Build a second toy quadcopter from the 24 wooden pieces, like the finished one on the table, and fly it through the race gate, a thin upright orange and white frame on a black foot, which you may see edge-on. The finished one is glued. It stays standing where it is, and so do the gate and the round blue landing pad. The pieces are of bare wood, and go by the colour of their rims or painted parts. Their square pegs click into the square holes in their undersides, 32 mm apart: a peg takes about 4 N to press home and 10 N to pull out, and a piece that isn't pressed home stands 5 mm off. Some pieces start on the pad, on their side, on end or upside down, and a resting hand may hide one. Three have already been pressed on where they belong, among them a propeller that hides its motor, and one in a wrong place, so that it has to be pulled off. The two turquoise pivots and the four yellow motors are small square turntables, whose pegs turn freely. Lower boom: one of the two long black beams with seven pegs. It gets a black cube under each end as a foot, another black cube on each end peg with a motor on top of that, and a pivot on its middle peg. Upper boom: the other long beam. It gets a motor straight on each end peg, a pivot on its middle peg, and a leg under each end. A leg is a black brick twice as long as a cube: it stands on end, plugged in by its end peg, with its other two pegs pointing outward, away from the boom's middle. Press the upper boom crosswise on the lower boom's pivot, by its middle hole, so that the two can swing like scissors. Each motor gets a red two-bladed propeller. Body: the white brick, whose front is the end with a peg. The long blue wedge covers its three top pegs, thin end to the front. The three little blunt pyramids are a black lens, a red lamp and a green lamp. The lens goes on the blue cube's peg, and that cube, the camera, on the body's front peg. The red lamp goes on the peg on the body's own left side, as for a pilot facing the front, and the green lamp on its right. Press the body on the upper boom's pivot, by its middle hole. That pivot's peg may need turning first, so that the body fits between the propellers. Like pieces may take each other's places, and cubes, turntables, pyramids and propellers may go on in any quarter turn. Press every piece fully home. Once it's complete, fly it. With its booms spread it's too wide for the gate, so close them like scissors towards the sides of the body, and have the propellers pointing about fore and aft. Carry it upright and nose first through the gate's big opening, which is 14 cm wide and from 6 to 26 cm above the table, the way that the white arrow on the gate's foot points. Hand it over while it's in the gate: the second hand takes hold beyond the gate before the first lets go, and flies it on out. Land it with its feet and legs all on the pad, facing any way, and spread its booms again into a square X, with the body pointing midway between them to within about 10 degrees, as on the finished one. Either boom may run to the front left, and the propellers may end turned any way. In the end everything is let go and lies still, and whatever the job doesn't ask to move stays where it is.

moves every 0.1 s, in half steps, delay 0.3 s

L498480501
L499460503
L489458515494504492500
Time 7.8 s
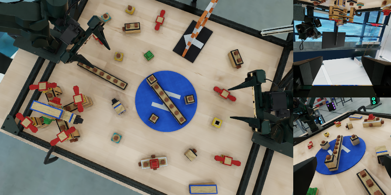C582 R462654307570524433429532437080 L561646266400506494507513401080

L479466528489508485500
L462496539488508470500
L453524549486510460500
L449562540489504446470
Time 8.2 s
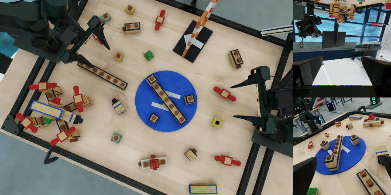C582 R462654307570524433429532437080 L560639266400506494507512401080

L452584537492502438470
L458602519498492432480
L465610510505484429500
L471614499508480430500
